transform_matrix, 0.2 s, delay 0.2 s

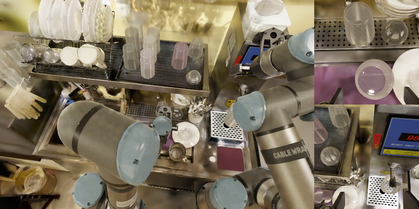R 376 -306 552, 49 0 -87, 0 -100 0, 88. L 355 -21 131, 41 -5 -91, -11 -99 0, 88. Camera -100 5 1090, 53 1 -85, 4 -100 1
right matrix: 0.871 0.005 0.490 0.376 0.004 -1.000 0.003 -0.306 0.490 -0.001 -0.871 0.552; gripper: 0.088
left matrix: 0.904 -0.110 0.413 0.355 -0.100 -0.994 -0.046 -0.021 0.415 0.001 -0.910 0.131; gripper: 0.088

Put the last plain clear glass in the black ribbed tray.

left matrix: 0.903 -0.110 0.415 0.370 -0.100 -0.994 -0.047 -0.024 0.417 0.001 -0.909 0.101
